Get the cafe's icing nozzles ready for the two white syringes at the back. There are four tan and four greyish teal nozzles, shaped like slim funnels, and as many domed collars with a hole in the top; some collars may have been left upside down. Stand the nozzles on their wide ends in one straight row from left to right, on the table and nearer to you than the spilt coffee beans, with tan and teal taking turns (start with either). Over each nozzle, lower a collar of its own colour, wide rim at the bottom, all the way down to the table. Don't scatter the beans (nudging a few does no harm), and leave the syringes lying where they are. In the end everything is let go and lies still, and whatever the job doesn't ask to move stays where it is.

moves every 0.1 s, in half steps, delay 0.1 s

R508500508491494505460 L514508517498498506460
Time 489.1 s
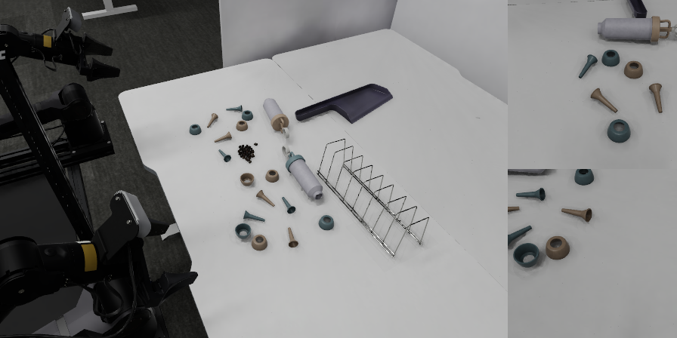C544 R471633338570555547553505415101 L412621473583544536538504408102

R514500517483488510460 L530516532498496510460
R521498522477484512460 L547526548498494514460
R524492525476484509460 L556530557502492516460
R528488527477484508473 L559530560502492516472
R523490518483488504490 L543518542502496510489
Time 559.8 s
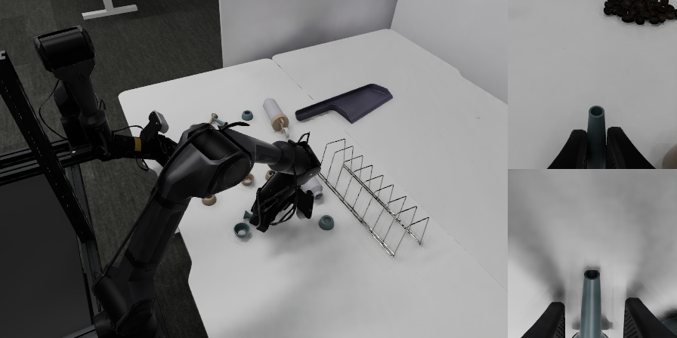C544 R500684396458590509478500402027 L455678449580547537543499410009

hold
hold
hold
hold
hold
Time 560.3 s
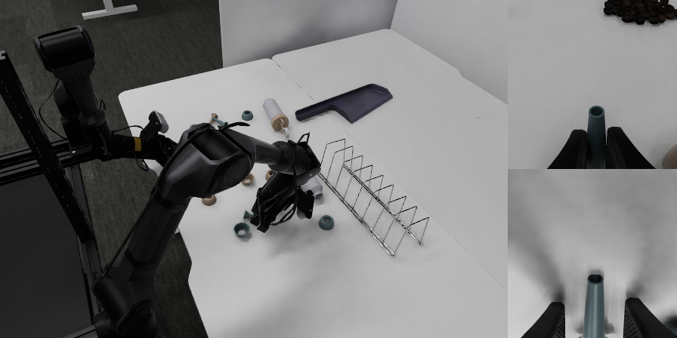C544 R501684396459591510478501403027 L455678449580547537543499410009

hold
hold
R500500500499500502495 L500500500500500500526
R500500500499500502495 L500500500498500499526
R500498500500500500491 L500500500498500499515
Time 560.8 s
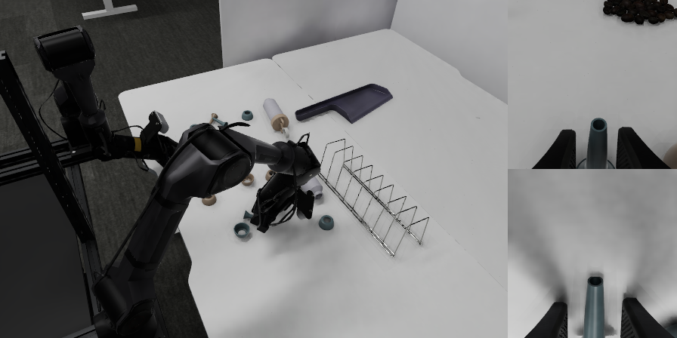C544 R501685396459591510478501403023 L455678449580547537542499409026

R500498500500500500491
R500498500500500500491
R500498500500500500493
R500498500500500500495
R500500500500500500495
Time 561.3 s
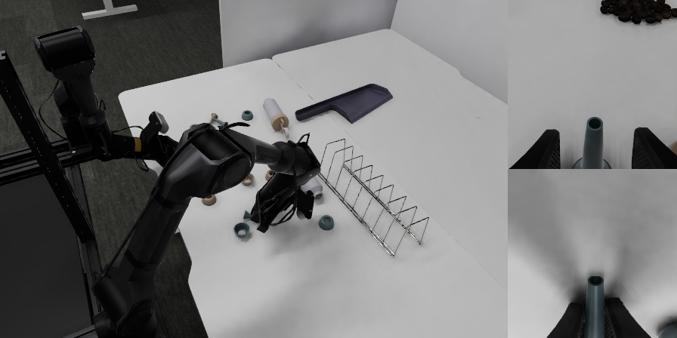C544 R501684396459591510478501403009 L456678449580547536542498409034

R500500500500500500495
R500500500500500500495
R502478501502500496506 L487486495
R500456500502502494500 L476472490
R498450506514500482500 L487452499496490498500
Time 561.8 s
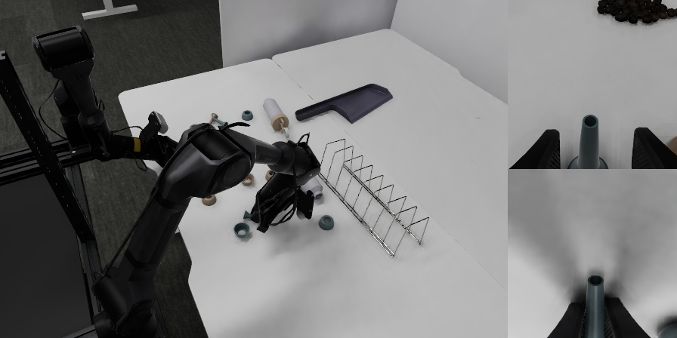C544 R501684396459591510477501403009 L455677447581547535541497409034

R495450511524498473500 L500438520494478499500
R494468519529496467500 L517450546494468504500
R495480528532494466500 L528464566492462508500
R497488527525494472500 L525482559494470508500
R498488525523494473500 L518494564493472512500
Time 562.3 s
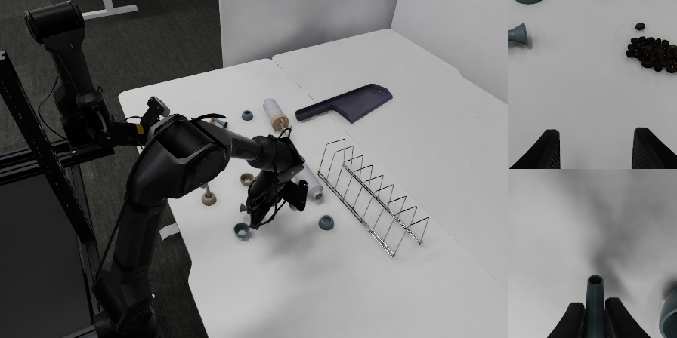C544 R499678397472594522479516404009 L457668452575548545554494416034

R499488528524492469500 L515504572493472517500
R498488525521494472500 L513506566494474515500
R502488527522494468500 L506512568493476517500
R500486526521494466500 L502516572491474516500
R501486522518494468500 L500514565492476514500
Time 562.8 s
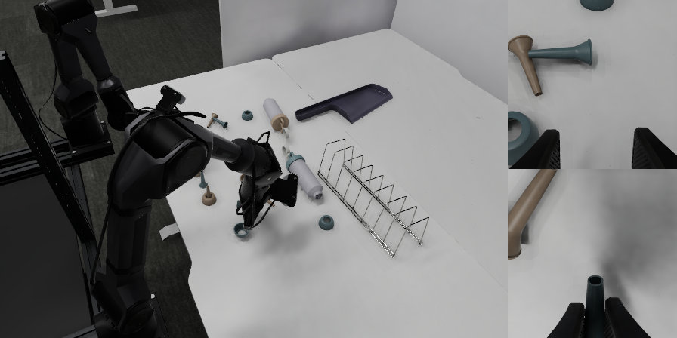C544 R497679401487593534487532406009 L460669466560556557570497429034

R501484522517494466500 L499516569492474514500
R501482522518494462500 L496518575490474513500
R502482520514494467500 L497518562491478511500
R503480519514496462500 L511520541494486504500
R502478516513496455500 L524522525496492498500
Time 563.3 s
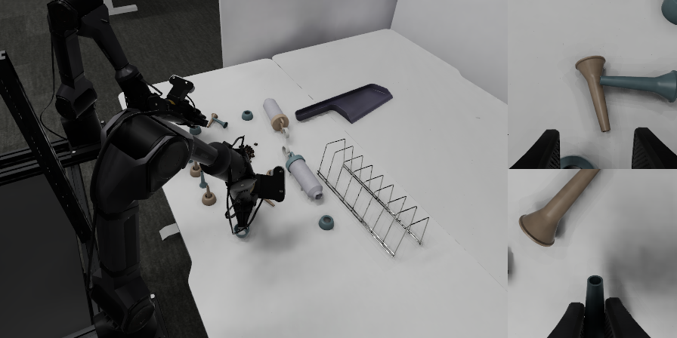C544 R496678404505590543498543410009 L460672482543564564582501443034

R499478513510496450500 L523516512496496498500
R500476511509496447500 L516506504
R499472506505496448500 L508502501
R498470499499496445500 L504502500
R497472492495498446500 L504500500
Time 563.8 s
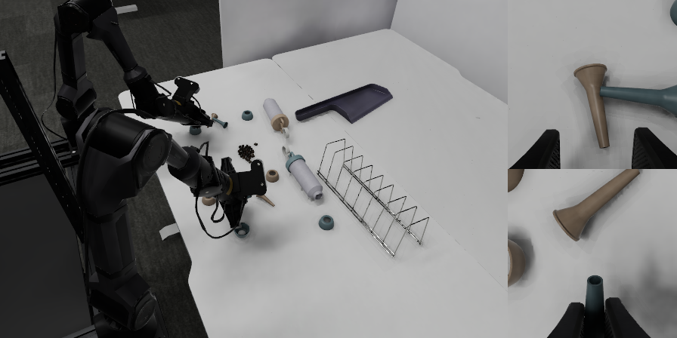C544 R494677405532582547516545412009 L462674484541565564584500446034

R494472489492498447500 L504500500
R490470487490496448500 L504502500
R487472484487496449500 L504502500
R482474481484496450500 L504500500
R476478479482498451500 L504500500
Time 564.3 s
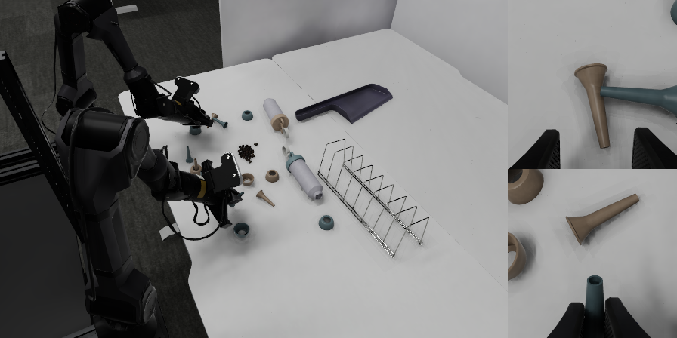C544 R491673402557569543532530410009 L462674485541565564584500446034

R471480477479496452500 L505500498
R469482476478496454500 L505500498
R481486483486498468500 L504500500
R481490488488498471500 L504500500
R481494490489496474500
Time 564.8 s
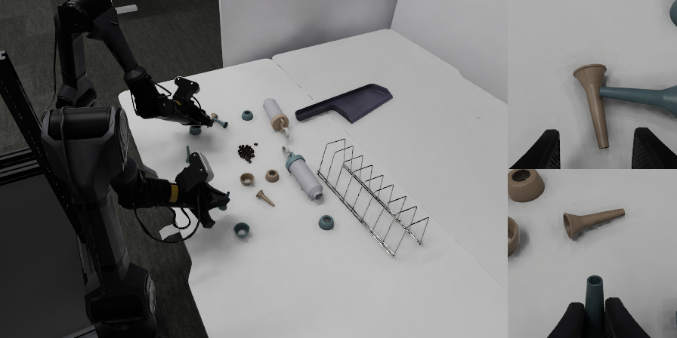C544 R484671398574556537540508409009 L462674484541565564584500446034

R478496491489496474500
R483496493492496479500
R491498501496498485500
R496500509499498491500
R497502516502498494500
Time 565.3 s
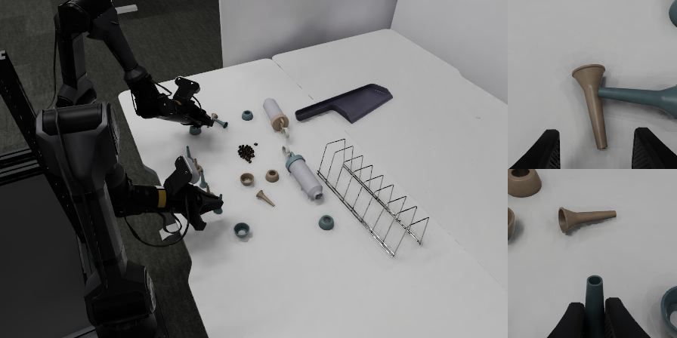C544 R481671397579549536542497409009 L462674484541565564584500447034

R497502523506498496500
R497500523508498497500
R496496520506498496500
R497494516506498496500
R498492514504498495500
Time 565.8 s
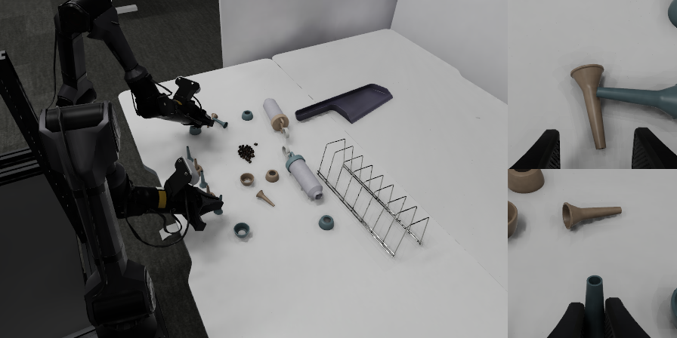C544 R481673398580548535542497409009 L463675484541565564584500446034

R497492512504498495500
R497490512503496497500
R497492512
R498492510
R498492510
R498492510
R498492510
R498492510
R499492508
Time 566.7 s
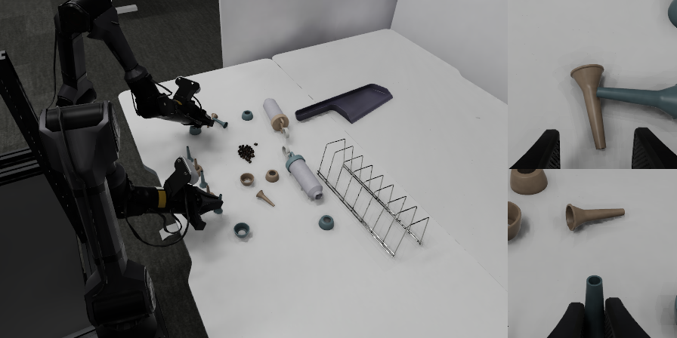C544 R481673398580547536543497410009 L463675484541565564584500446034

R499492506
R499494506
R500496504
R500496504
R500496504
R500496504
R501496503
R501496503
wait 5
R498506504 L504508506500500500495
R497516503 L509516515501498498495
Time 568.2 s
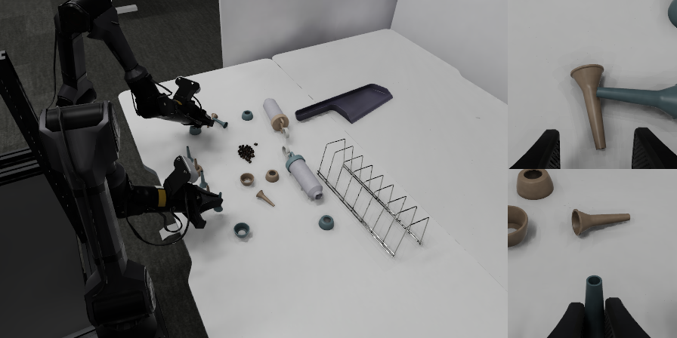C544 R481673399580546537543497410009 L463675484541565564584500446034

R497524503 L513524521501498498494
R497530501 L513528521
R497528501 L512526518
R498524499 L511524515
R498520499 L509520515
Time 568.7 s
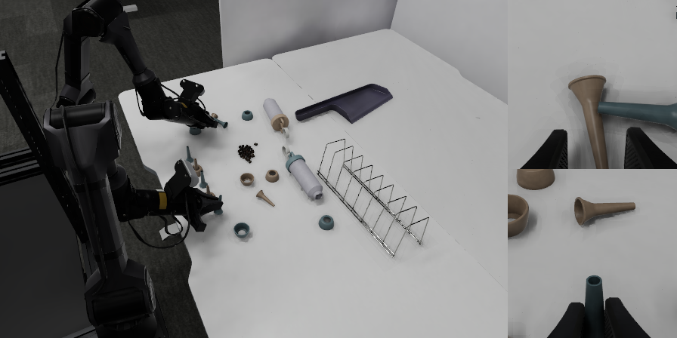C544 R481676400580546537543498410009 L465678488541565564584500446027

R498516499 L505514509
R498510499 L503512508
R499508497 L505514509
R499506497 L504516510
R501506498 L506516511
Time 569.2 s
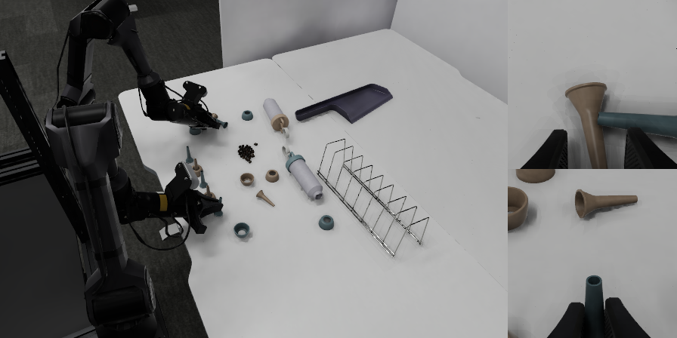C544 R480678400580546538543499410009 L466681491541565564584500446027

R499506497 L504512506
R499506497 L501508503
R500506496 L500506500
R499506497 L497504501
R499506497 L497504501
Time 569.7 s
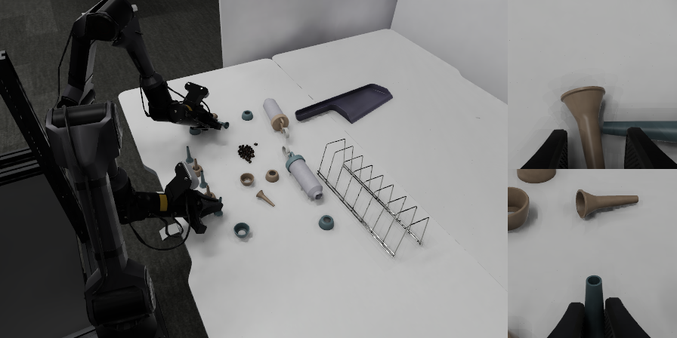C544 R480678400580546538543499410009 L467683491541565564584500446027

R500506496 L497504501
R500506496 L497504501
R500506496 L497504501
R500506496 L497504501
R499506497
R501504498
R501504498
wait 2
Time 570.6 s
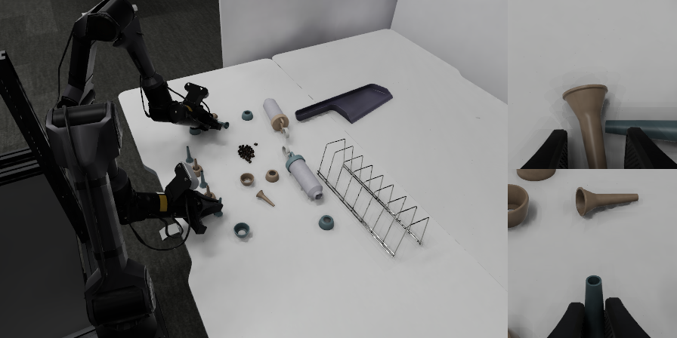C544 R480678400580546538543498410009 L467683492541565564585499447027

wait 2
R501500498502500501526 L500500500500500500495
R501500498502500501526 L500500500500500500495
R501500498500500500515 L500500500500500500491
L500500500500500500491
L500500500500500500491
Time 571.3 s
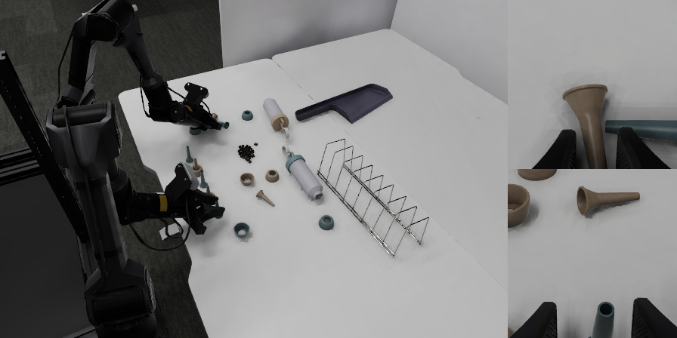C544 R480679400580546538543499410034 L467683492541565564585499447019

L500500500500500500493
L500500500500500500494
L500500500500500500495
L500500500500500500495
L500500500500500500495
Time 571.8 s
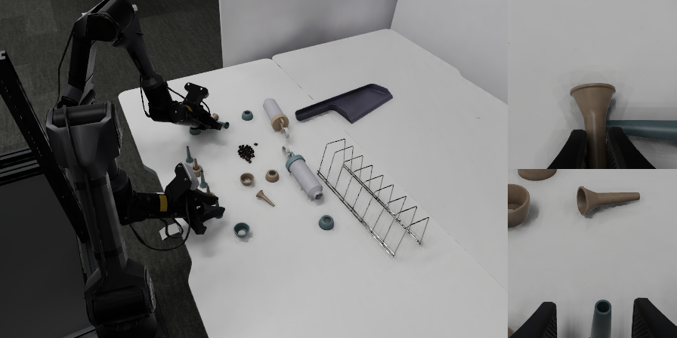C544 R480679400580546538543499410034 L467683492541565564585499447009

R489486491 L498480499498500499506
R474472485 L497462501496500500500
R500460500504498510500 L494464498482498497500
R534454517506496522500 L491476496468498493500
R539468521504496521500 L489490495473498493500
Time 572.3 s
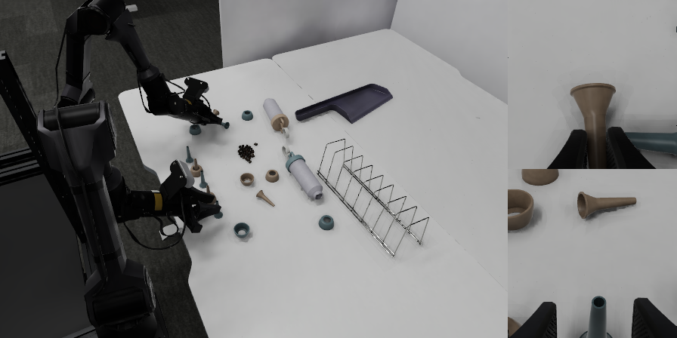C544 R479674399579547539544500410034 L468679492542568560585495447009

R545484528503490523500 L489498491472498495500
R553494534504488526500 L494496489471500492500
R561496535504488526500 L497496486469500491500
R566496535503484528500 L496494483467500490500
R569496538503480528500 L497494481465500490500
